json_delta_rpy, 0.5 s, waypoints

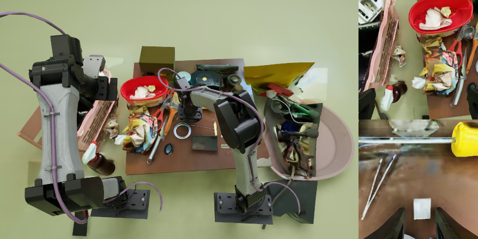R 367 -22 16, 18 1 -98, 0 -100 -1, 29. L 283 273 313, 48 -1 -88, -1 -100 0, 90. Camera -107 9 850, 48 1 -87, 4 -100 0

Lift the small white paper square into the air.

{"right": {"position": {"x": -4.0, "y": -2.5, "z": -5.8}, "rotation": {"roll": 0.1, "pitch": 0.6, "yaw": 0.4}, "grip": 0.18}, "left": {"position": {"x": 0.0, "y": -0.1, "z": 0.0}}}
